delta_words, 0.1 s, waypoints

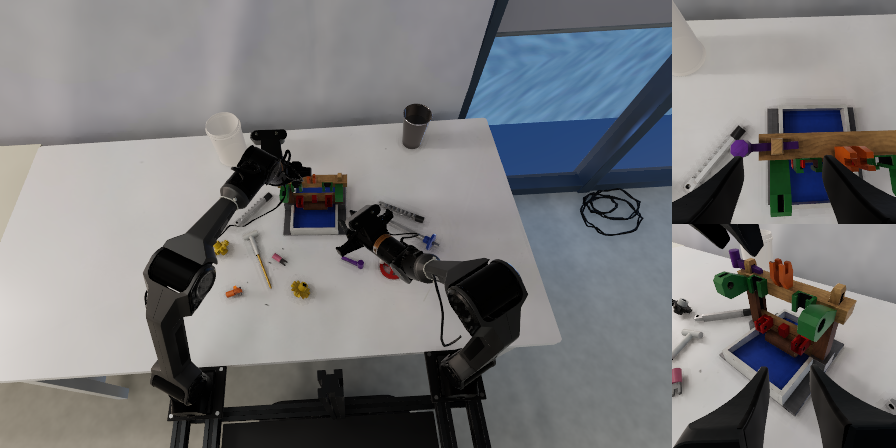R 9 846 487, -57 39 73, 78 -3 63, 31. L -156 790 587, 4 85 52, 100 -3 -3, 63. Camera 979, -2 87 49, 100 3 0

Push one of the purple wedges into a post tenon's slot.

R right 0 tipaway 0 close 1 L left 19 down 3 away 11 tipaway 1 ccw 1 tipleft 2 open 2
